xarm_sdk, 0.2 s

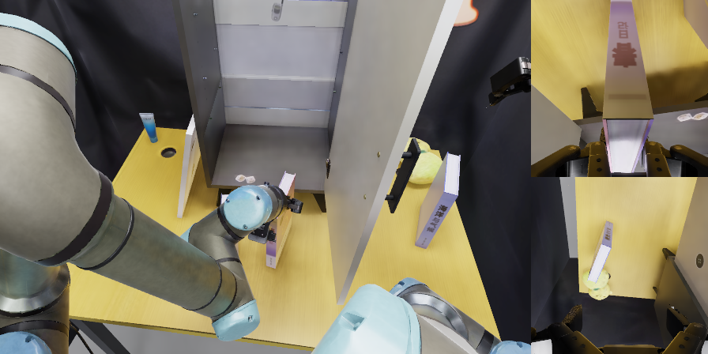R 377 -417 580, 49 -1 -87, 0 100 -1, 87. L 451 -33 229, 67 -22 -71, 32 95 0, 30. Camera -116 -4 908, 69 1 -73, 2 -100 0
right.set_servo_cartesian([376.6, -416.9, 580.4, -179.5, 29.1, -179.8])
right.set_gripper_position(848)
left.set_servo_cartesian([451.2, -32.9, 228.5, 179.8, 44.7, 161.3])
left.set_gripper_position(293)

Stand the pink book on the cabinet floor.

left.set_servo_cartesian([451.3, -33.7, 243.5, 180.1, 45.0, 161.5])
left.set_gripper_position(1)
